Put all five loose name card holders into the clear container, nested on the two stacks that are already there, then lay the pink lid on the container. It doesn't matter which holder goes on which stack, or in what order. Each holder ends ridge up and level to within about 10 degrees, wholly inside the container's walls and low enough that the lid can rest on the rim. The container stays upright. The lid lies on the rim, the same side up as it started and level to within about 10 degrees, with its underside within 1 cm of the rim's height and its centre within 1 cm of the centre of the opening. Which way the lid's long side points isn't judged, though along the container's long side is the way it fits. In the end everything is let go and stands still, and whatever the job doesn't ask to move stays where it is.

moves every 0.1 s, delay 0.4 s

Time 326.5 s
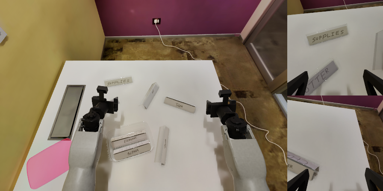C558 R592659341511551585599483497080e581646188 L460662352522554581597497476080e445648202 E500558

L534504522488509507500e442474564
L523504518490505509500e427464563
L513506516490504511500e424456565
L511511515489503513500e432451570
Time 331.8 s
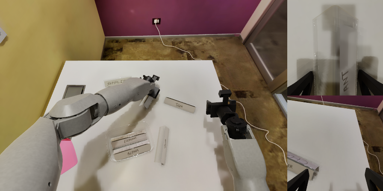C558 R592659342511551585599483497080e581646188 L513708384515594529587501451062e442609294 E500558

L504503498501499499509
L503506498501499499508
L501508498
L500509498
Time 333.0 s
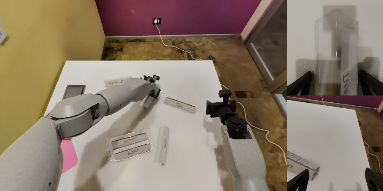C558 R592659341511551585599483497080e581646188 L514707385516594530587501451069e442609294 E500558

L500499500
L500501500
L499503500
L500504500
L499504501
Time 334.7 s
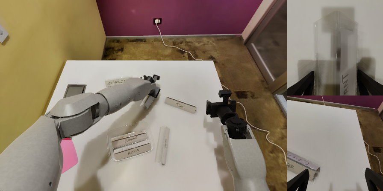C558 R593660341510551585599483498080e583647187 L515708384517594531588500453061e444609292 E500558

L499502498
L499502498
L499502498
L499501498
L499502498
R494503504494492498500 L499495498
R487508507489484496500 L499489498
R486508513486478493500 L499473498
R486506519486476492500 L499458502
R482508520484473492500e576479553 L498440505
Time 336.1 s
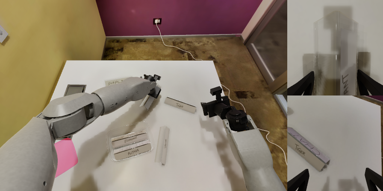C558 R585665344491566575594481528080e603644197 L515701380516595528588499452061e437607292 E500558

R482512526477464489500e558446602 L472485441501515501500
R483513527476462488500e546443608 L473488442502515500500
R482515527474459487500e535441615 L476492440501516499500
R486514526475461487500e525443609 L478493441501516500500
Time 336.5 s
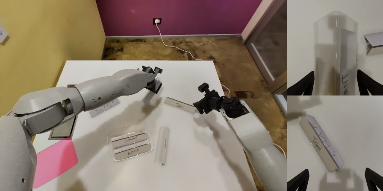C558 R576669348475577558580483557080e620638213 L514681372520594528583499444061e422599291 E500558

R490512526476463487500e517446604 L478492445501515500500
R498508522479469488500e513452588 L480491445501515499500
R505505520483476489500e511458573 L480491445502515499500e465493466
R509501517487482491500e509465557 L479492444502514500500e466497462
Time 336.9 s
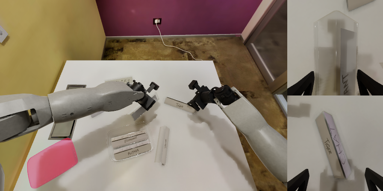C558 R567673352467585540564489576080e629631230 L505681346525594522568499426061e403593283 E500558

R513497515491487492500e507472542 L479496440500514500500
R513494514495492495500e504480528 L479501435498514500500
R510492512499497497500e502489514 L481497446500513499500e474495463
R505494507 L488492467502509499500e481501467
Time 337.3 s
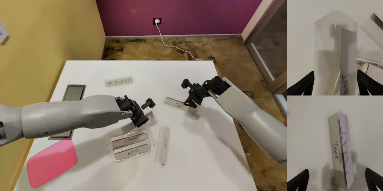C558 R562677354464591522546497589080e631625245 L498679324530594518550501413061e389588273 E500558

L491494475501507499500e486503472
L494500478498504500500
L498499491
L501494505
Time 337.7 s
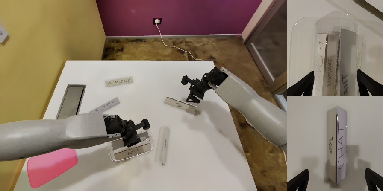C558 R566675358468594514538499592080e632619254 L491680301532594512532501405061e379587261 E500558

L503493506
L503493505
L502494504
L501496503
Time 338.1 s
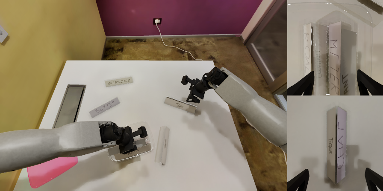C558 R566675358468594514538499593080e632619255 L488681294532594508528498404061e376588254 E500558

L500498501
hold
hold
R494517503 L505508499494499498500
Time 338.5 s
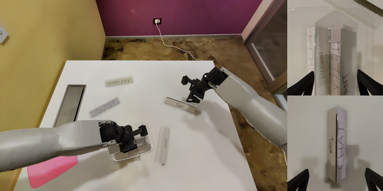C558 R565675358468594513538499593080e632619255 L488680295533594509528500404061e376588254 E500558

R488535506 L510518498488499497500
R480547508500501501500 L510526499490499498500
R471548506 L509528499494500499500e513523499
R475542506 L505530494496500499500e511524492
R481537506 L502536488
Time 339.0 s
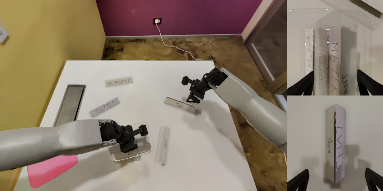C558 R567681361470594515539498592080e629621255 L490683294535594502529491405061e378589255 E500558

R488526505 L500531487
R493521504 L501519491
R496513503 L502509497e504509493
R498509502 L502506499e503509492
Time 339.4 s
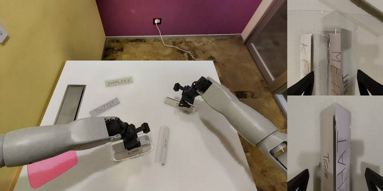C558 R557699362468594513538500592080e619627257 L492693296537593499529487405061e382596256 E500558

R497505501 L500506495499500500514
R497504501 L499507490498500501509
R498504501 L499503495
R498504501 L499502497
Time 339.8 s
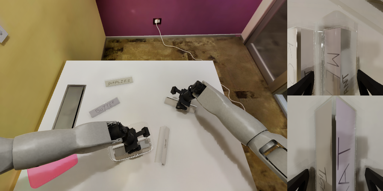C558 R557707363468594513539500592080e614629258 L493697296537593500529488405061e384599255 E500558

R497503501 L499502497
R497503501 L499502497
R497504502 L500501497
R497505502 L500500498
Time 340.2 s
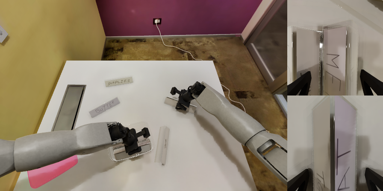C558 R557708363468594513539500592080e613629259 L493698294537593498529486405071e384601254 E500558

R497504501501500499495
R498503501502500499495
R499503502502500499492
R500502503502501499492
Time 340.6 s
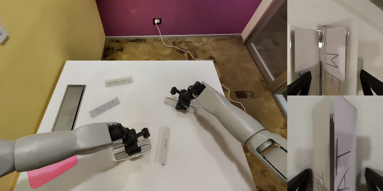C558 R557708363467594512538501592080e612629259 L492699294537593498529486405071e384601254 E500558

R501503503502501498492
R502503503502501498492
R502503503502501498492
R502503503502501498492
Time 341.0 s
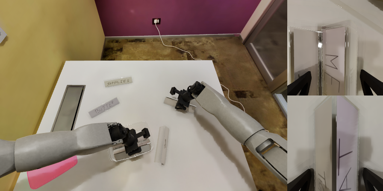C558 R555707364466593512539502592071e610628259 L491698295537593497528486405071e382600256 E500558

R502502503502501498492
R502502503502501498495
R502503503502501498495
R502503503502501498506
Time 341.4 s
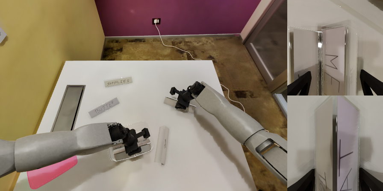C558 R555707364466593512539503592062e610628259 L491698295536593497528486405071e382600256 E500558

R502502503
R502502503
R502503503
R502502503
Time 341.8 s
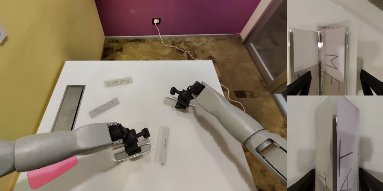C558 R555707364466593512539503592062e610628259 L491698295536593497528486405071e382600256 E500558

R502502503
R502496503 L500497500
R502490503 L500495500500501500500
R502472502 L499477502
R501456499 L498459503
R498438499500499501500 L491444513501499500500
R498428500 L482441525503497500500
R480435489502494501500 L466462537504495501500
R463450476502490501500 L453484545504494501500
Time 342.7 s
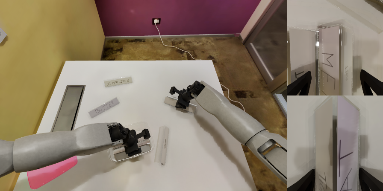C558 R555704363469594513540501592062e612627259 L491695293536593495527485405071e381598256 E500558

R449475461500488501500 L445497550504492502500
R440492452498486502500 L444497551504492503500
R440498451498486501500e484513493 L447495550504493502500
R440497453499487501500e480514494 L448493553504493502500
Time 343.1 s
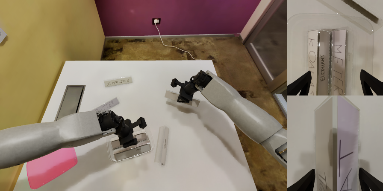C558 R550678360469594514535498594062e620623258 L482677305537593500531487406071e374588255 E500558

R438496453499487502500 L448494552504492502510
R439496453499487502500 L448494551504492502510
R441494456499487502500 L449495549504493502506
R441493457499487502500 L448495550504493502500
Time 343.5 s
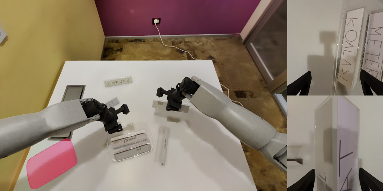C558 R528678342468595507517499599062e617625258 L462677322534594506540491409071e370582253 E500558

R441492458500487501500 L451494547504493502500
R440491459500487501500e464512502 L455493545504494502500
R442490459500487502500e462513500 L468494534503496501500
R442492460499488503500 L481494525502497500500
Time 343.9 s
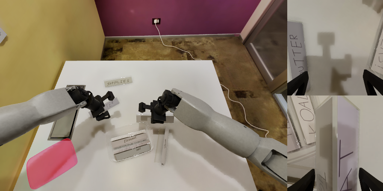C558 R505680323467594499499500600062e608630257 L443677340531594512549495413079e369579254 E500558

R456495465498490502500 L493495513
R470495477499493501500 L500496506
R486493493500497501500e486504497 L502496503
R497494502e494502496 L502495503
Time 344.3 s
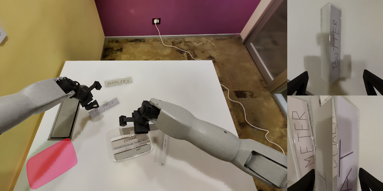C558 R483679309467594495482499598062e597634259 L428677354527595518555500417079e370578256 E500558

R499495501 L501495503
R499498497 L501496503
R500498496 L501497502
R500497498 L500498501
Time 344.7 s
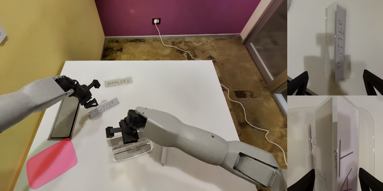C558 R475678303466594493476499597062e591635259 L428677354527594518556500417079e370578257 E500558

R500498499
R500498499
hold
hold
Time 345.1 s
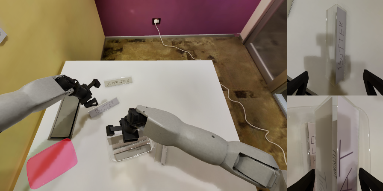C558 R476678303466594493476499597062e590636258 L428676355528594518555500417079e370578257 E500558

hold
hold
R494510499506499501500
R488520498512497503500
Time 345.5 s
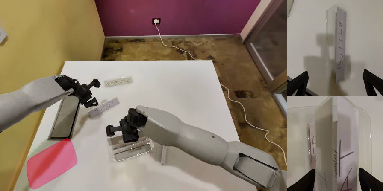C558 R476678303466594492476499597062e590636258 L428676355528594518555500417079e370578257 E500558

R489529497510497502500
R491533492504498501500e488513473
R496531500e486512475
R497530501
R499524500
R500517501
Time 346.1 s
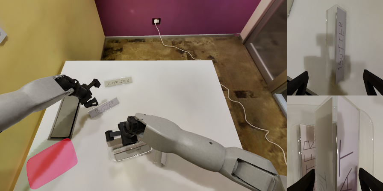C558 R472688302464593502472487595062e588639252 L428676355528594518555500417079e370578257 E500558

R500509500
R499506500
R499503500500500500514e494503490
R499502499500500500507e493504489
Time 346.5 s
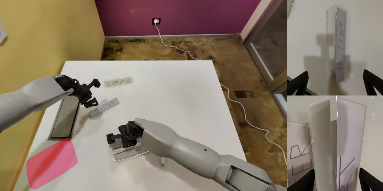C558 R472696304463593504473486595062e585642247 L428676355528594518555500417079e370578257 E500558

R498499497
R499496498
R500475500
R501457500
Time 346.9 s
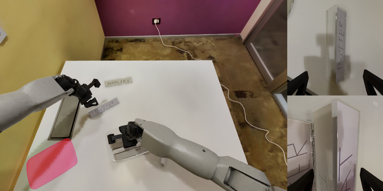C558 R472698304463593504474486595072e584643245 L428676355528594518555500417079e370578257 E500558

R510443501501494500500e515491515
R523441508502488499500e523486522
R543463512501479498500
R556485513500473498500
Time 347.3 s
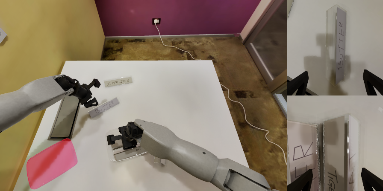C558 R471694301464593501473488596069e584643244 L428676355528594518555500417079e370578257 E500558

R563497513499471497500
R565499512499471495500
R561496511499471496505
R559494512500470496505e540464528
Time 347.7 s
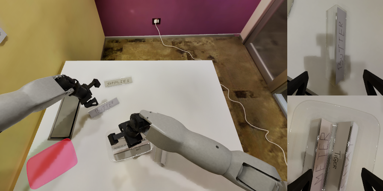C558 R480676299464593491451489586069e593638251 L428676355528594518555500417079e370578257 E500558

R557495511500472496500e539461527
R560495512500471495500e537460526
R551493516501478496500
R537493515501484497500
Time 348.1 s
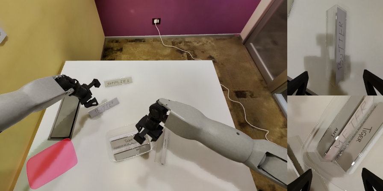C558 R503676301475594475419494559072e609629259 L428676355528594518555500417079e370578257 E500558

R518496506500492499500e512482511
R505498501e506488508
R501498502
R501495506
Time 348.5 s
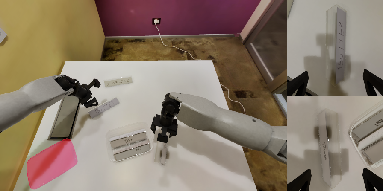C558 R525675305492594468403500524073e621617266 L428676355528594518555500417079e370578257 E500558

R501497504
R501497503
R501498503
R501498502
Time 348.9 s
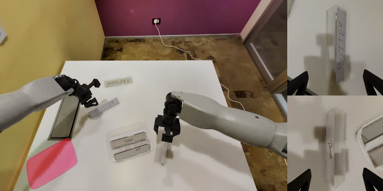C558 R526676303493594466402500520073e623614268 L428676355528594518555500417079e370578257 E500558

hold
hold
hold
hold
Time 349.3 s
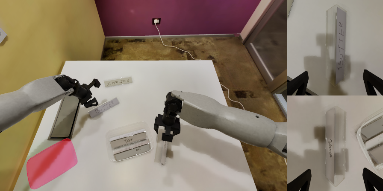C558 R526675303493594466402500521073e623614268 L428676355528594518555500417079e370578257 E500558

B504500500
B509500500
B513500500
B516500500
B512500500
B508500500
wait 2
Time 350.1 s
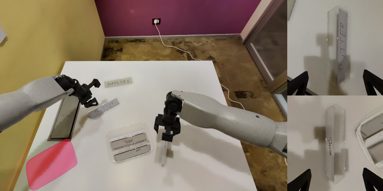C558 R524677303494594466402500519073e622615269 L425677353528594519557500418079e369579253 E500558

hold
hold
R504519481
R508539462
